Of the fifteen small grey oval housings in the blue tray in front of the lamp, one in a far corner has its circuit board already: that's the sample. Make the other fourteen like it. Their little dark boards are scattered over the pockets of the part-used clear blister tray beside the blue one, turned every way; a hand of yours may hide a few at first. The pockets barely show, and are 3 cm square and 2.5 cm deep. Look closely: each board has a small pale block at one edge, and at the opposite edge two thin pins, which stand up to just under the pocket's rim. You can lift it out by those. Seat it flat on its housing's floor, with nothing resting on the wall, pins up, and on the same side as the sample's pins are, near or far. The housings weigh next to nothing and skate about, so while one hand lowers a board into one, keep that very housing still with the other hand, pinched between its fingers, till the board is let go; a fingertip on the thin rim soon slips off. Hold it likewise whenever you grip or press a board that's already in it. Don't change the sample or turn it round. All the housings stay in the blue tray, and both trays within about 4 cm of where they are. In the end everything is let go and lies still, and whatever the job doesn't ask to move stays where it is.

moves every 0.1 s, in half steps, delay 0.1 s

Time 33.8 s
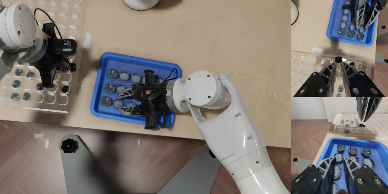C579 R486715285421561499499501600025e567658214 L457702306524597504516500401008e414604239

L542498460500436496500e450530463
L548498457500434496500
L546500457500434496500
L546500457500434496500
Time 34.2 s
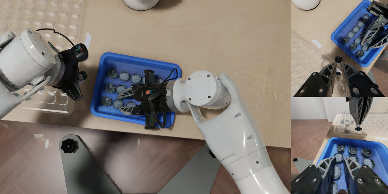C579 R486715285421561499499501600025e567658214 L464702300520597516562500422008e406610233

L542502456498430496500
L543502452498422496500
L543504446498418498500
L543504438496416500500e521514513
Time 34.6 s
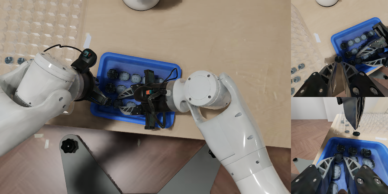C579 R486715285421561499499501600025e567658214 L471702296515595526589498454008e405619231

L542508432494432502500e525512519
L537512440494456504500
L530510464498484500500
L521506479
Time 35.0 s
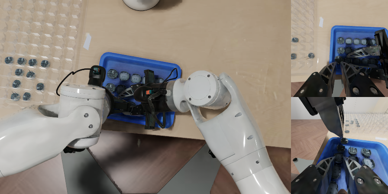C579 R486715285421561499499501600025e567658214 L479704285505596527599498488008e409622233

L509502489
L506502496
hold
hold
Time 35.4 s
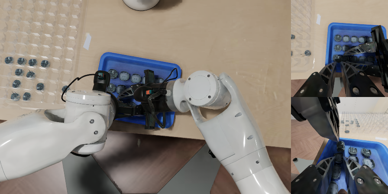C579 R486715285421561499499501600025e567658214 L480704284505596527599498487008e410623233

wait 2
L504502498
L510504497
L514506495
L512506495
L512506495
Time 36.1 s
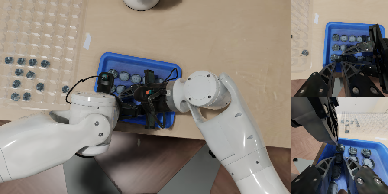C579 R486715285421561499499501600025e567658214 L483705283505596527599498487008e411623234

L510508497
L510510499
L510510499
L508510500
